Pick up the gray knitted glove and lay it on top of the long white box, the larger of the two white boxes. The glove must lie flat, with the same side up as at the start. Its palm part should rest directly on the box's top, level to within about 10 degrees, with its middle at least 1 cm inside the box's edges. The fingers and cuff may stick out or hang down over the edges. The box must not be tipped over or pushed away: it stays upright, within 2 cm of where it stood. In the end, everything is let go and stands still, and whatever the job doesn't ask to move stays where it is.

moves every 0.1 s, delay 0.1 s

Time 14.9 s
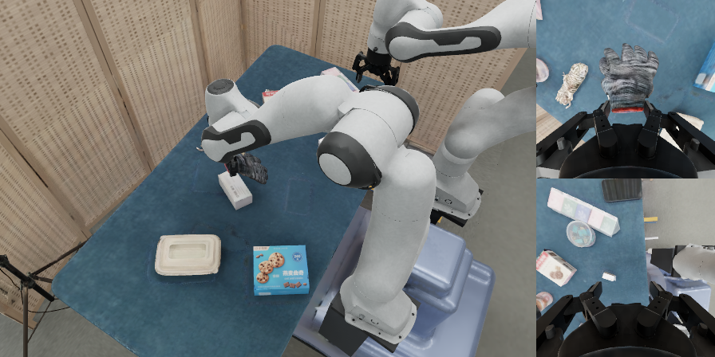C555 R580718493502600500580499440085e672632421 L464752438500600499528499404059e540632366

L498499499
hold
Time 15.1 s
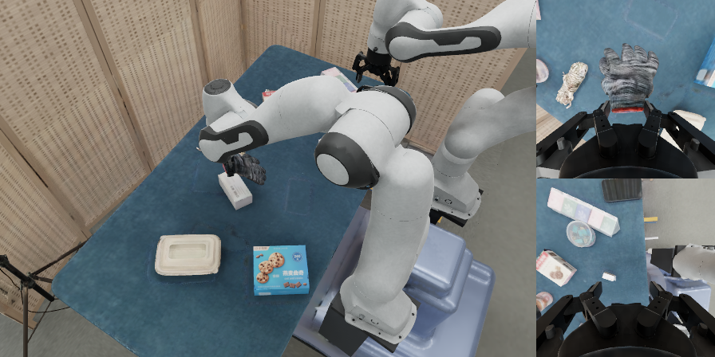C555 R580718493502600500580499440085e672632421 L464752438500600499528499404059e539632366

hold
L500498500
hold
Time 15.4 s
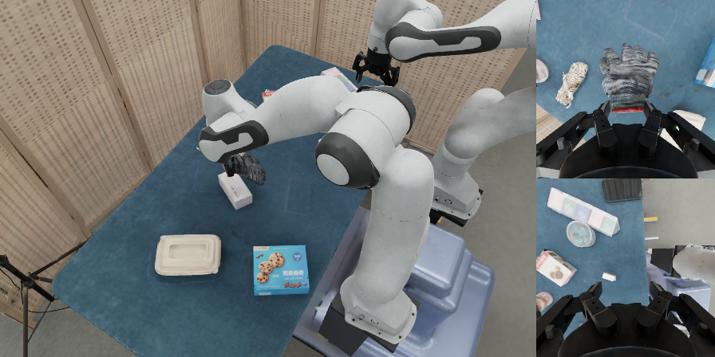C555 R580718493502600500580499440085e672632421 L464751438500600499528499404059e540632366

hold
hold
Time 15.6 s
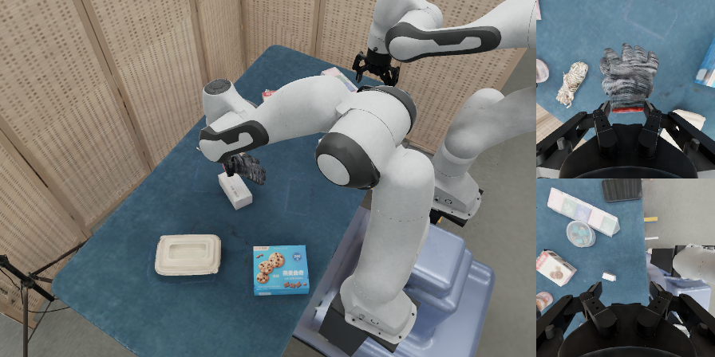C555 R580718493502600500580499440085e672632421 L464751438500600499528499404059e539632366

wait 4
L494513498
L487526496
L487525497
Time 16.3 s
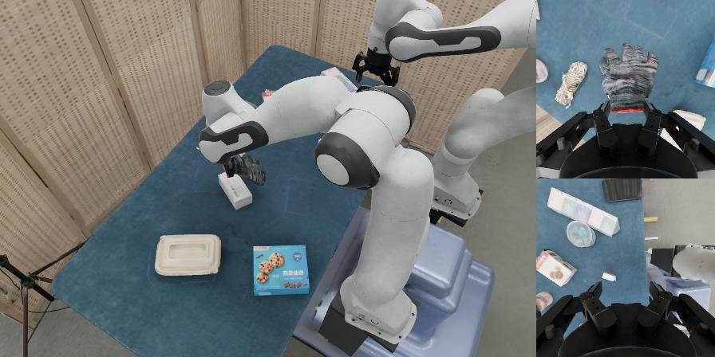C555 R580718493502600500580499440085e672632421 L462756437500600499528499404059e537633367

L486525498
L488520499
